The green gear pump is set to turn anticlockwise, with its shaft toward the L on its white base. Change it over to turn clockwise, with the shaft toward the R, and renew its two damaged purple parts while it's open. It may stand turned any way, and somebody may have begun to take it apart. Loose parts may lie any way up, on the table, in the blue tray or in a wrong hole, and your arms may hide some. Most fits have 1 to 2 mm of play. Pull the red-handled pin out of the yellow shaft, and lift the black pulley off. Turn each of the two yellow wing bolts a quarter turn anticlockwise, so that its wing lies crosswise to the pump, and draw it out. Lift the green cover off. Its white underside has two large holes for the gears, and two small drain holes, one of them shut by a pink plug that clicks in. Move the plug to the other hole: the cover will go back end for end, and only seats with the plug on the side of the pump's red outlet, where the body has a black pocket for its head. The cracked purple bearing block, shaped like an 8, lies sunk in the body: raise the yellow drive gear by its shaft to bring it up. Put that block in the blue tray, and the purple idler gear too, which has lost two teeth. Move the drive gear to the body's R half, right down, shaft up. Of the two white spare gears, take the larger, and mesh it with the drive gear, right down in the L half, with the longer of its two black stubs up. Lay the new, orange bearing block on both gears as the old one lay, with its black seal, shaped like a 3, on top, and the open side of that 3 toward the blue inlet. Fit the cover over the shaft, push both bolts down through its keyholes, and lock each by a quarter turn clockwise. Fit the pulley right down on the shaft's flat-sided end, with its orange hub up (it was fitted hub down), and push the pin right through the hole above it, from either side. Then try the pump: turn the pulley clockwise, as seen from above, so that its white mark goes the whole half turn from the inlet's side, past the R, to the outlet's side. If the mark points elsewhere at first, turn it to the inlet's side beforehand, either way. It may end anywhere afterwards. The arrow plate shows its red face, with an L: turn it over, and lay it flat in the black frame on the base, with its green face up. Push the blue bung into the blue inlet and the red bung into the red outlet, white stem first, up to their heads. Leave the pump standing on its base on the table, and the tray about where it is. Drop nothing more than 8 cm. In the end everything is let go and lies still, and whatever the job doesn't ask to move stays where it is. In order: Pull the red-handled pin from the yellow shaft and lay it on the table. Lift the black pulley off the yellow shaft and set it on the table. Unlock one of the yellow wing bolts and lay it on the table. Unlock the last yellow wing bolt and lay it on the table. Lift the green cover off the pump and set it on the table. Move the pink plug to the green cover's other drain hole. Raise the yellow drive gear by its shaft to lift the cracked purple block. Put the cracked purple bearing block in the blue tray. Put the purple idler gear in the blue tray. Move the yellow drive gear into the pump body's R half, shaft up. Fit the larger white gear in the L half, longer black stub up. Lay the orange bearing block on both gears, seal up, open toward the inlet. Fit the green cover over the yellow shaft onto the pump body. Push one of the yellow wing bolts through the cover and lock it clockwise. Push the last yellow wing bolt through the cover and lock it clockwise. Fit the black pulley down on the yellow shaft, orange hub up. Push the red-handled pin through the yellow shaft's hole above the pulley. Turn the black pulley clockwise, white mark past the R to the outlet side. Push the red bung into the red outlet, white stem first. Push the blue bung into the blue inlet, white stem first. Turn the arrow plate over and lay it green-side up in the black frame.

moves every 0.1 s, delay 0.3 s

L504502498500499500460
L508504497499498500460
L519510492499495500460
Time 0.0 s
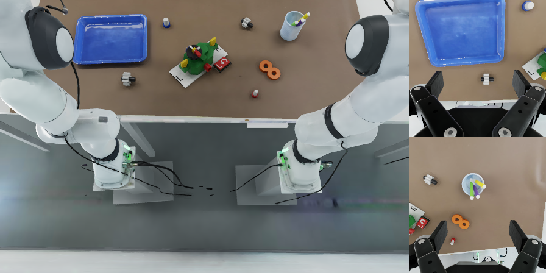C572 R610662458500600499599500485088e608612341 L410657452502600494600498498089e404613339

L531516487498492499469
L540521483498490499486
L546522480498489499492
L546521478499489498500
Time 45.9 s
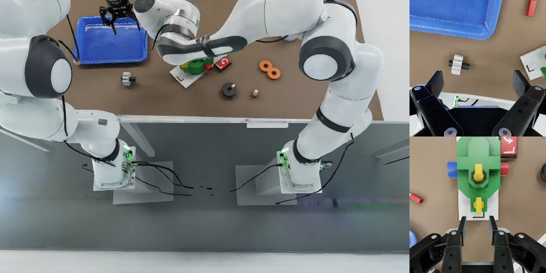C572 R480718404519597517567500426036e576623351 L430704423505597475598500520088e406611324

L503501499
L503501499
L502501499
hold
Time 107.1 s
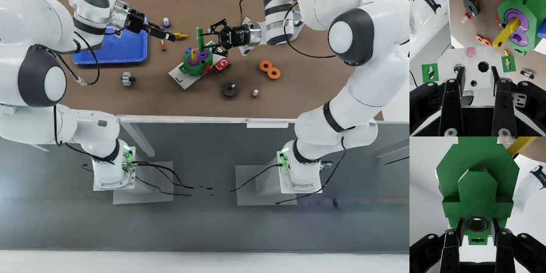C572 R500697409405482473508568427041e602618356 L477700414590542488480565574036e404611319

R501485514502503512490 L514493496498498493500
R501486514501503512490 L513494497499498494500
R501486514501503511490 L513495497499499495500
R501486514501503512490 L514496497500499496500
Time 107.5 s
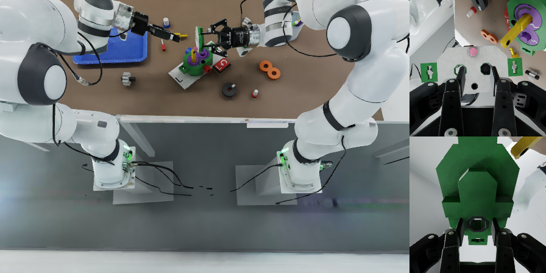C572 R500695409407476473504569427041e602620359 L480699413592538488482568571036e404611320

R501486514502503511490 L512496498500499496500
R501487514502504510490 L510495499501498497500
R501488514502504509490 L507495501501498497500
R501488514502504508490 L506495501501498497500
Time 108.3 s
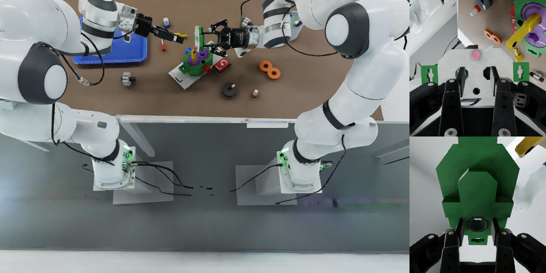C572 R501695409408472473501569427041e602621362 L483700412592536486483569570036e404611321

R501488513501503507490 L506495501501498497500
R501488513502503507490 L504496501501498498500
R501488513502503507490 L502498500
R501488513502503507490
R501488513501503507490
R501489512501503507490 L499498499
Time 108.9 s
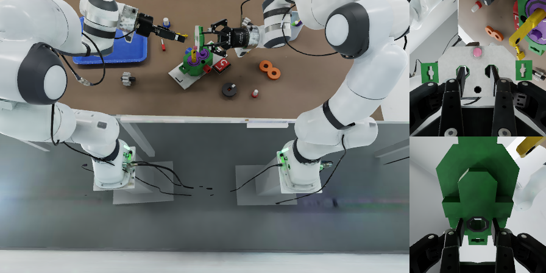C572 R500695409408472473501569427041e602621362 L485699412593534488483570570036e404611321

R501491511501503507490 L499498499
R500492509501503506490 L499498499
R499492508501503506490 L499498499
R499492508501503505490 L499498499
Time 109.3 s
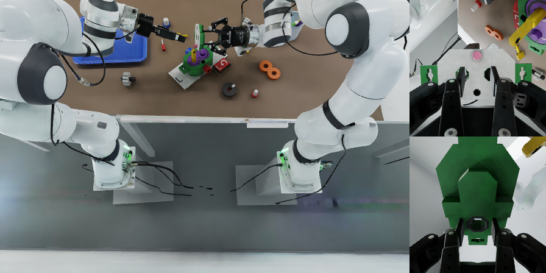C572 R501694410408471473499569428041e603622362 L485699412593534488483570569036e404611321

R499492508501502505490 L499499498
R499492508501502505490 L499499498
R499492508501502505490 L499499498
R499492507501502505490 L499498499
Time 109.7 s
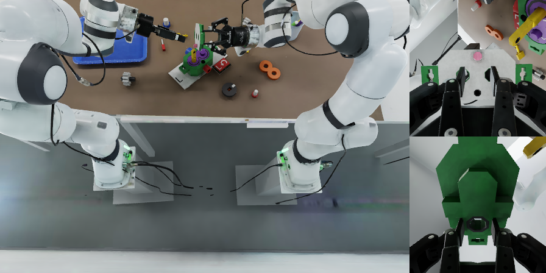C572 R501694410408470473498569428041e603622362 L485699412593534488483570570036e404611321

R499492507501502505490 L499498499
R499493507501502505490 L499498499
R499493507501502505490 L499498499
R499493507501502505490 L499498499
R499493507501502505490 L499498499
R499492507501502505490 L499498499
R499494506500502504490 L499498499
R500496505500502503490 L499498499
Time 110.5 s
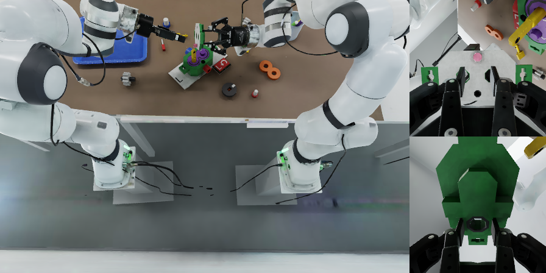C572 R501693410409470473498569428041e603622363 L485699412593534488483569570036e404611321

R500497503 L499499499
R500497502
R499496501
R499496501
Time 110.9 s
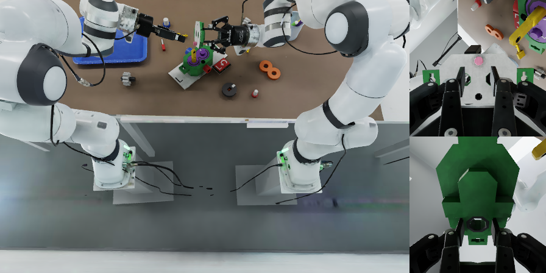C572 R501693412409468475495569428041e603622363 L485698412593534489483569570036e404611320

R499497501
hold
hold
hold
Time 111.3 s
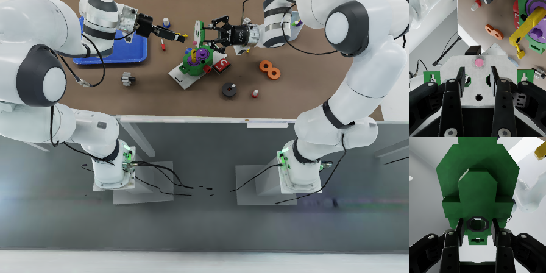C572 R501692412409467475495569428041e603622363 L485698412593534489483569570036e404611320

hold
hold
hold
hold
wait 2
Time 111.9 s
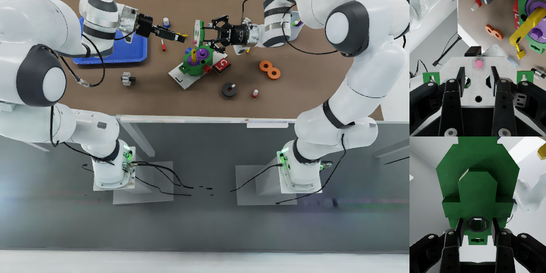C572 R501692412409466475494570428041e603622364 L485698412593534489483569570036e404611320

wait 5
L505502500
L509504500
L515506499
L518508498
L519510498499501500500
L516510499
L514510501
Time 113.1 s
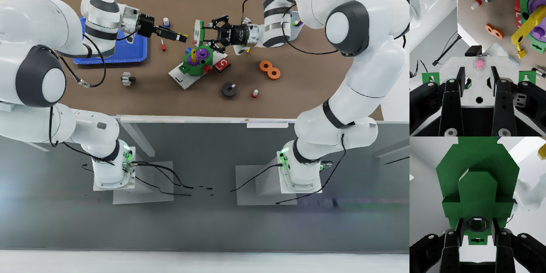C572 R501692412409466475494569428041e603623364 L487698412594534489483569571036e404611320

L512510502
L513511502
L511510503
L511510503
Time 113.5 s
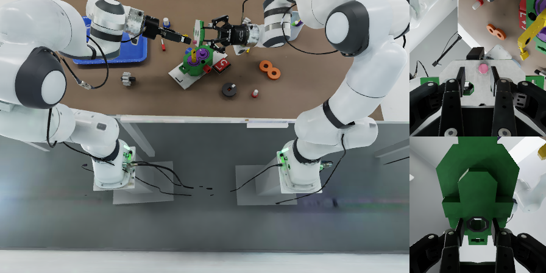C572 R501692412409466475494569428041e603623364 L491699410593534489483569570036e404611320

L512510503
L510509504
L509508504
L507507504
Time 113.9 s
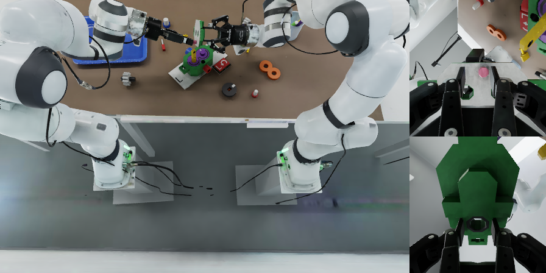C572 R501692412409466475494569428041e603623364 L493700410593534489483570570036e405611320

L506506505
L506506505
L506506505
L506506505
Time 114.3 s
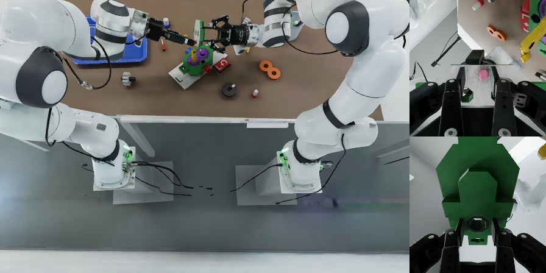C572 R501692412409466475494569428041e603623364 L493701410593534489483570570036e405611321

L506506505
L505505505
L503504505
L501502504
L499500503
L499499502
L499499501
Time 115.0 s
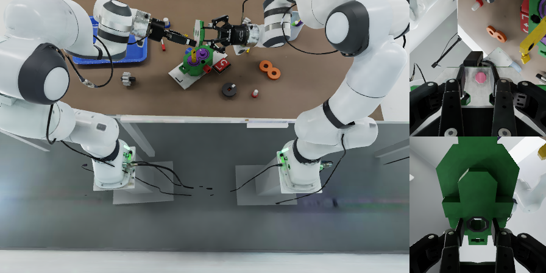C572 R501692412409466475494569428041e603623364 L495702410593534488484570570036e406611323

L498499501
L498499501
L498499501
L498499501
L498499501
L498499501
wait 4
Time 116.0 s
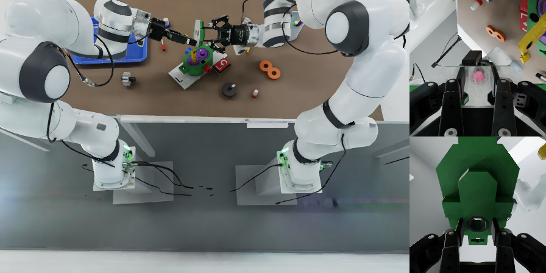C572 R501692412409466475494569428041e603623364 L495702411593534488484569570036e406611324

hold
L500499498499500500464
L500499499499500500464
L500499499499500500466
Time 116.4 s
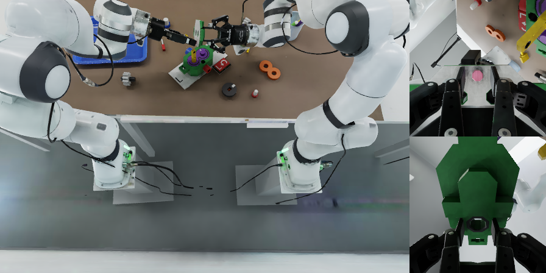C572 R501692412409466475494569428041e603623364 L495702411593534489483569570036e406611324

L500499499499500500483
L500499499499500500486
L500499499499500500486
L500499499499500500486
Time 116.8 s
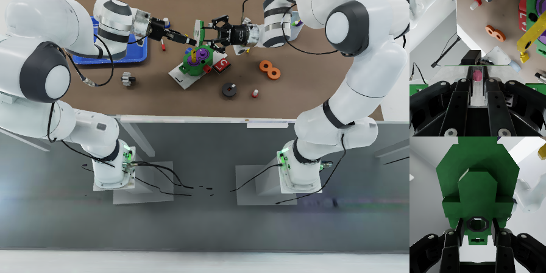C572 R501692412409466475494569428041e603623364 L495702411593534488483569570014e406611324

hold
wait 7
L498499499
L497499499
L494499499
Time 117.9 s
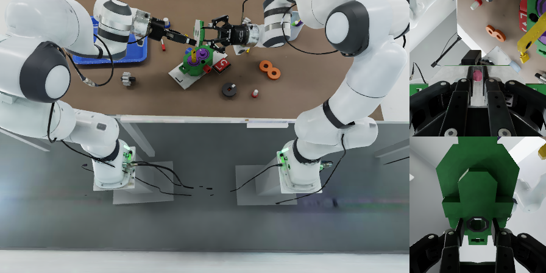C572 R501692412409466475494569428041e603623364 L495702411593534488483570569014e406611324

L492499498
L490499498
L487499498
R501502500 L487499498
R501502500 L485499497
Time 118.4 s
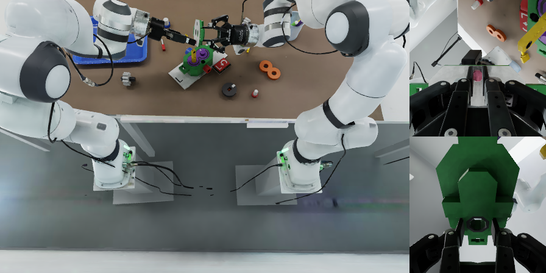C572 R500691412409466475494570429041e603623364 L494702411594533488484570569014e406611324

R501502500 L485499497
R501502499 L485499497
R501502499 L485499497
R501502499 L486499496
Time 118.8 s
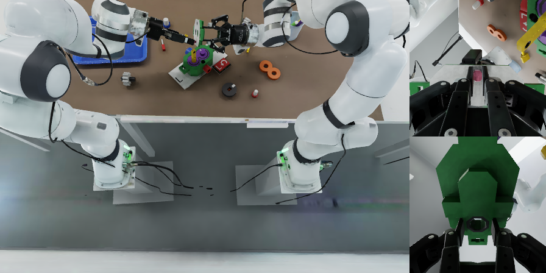C572 R500691412409466475493570429041e603623364 L493701411594533488484571569014e406611324

R501502499 L488500496
R501502499 L490500495
R501502499 L491500494
R501502499 L491500494
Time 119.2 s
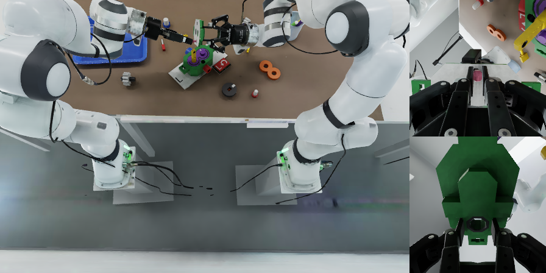C572 R501691412409466475493570429041e603623364 L492701412594532488484571569014e406611324

L491500494
L493499494
L495498494
L498498495
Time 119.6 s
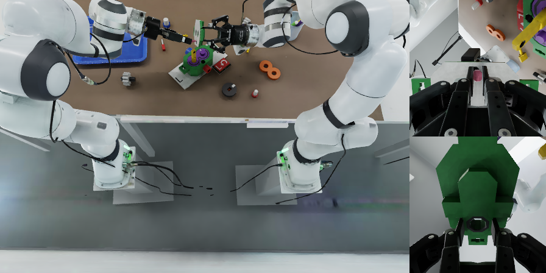C572 R501692412409466475493569428041e603623364 L491702412594533488484571569014e406611324

L500499496
L501500497
L501501498
L501500498
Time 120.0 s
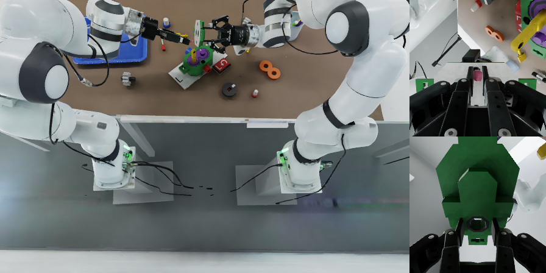C572 R501692412409466476493569428041e603623364 L489701411593534488483570569014e405611322

L501500498
hold
hold
hold
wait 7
